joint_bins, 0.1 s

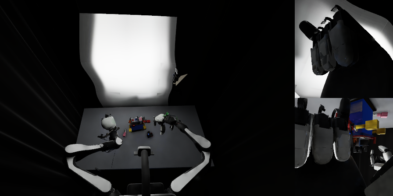R joints -29 -66 85 67 -20 -116, 476 -148 89, -41 43 -81, -87 -45 20, 90, tips 24 135 75, 29 18 84, 25 75 10, 40 75 -2, 55 74 -17. L joints 33 -63 46 105 93 -47, 476 266 182, 63 -19 -75, 74 45 51, 40, tips 34 -106 71, 35 -41 73, 16 -73 11, 30 -72 -4, 44 -72 -18. Camera -43 -9 1192, 62 -3 -79, -2 -100 3

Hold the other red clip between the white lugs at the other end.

128 128 128 128 128 128 254 128 128 128 128 128 128 128 128 128 128 128 128 128 128 128 126 133 131 119 125 120 122 128 128 128 128 128 128 128 128 128 128 128 128 128 128 128
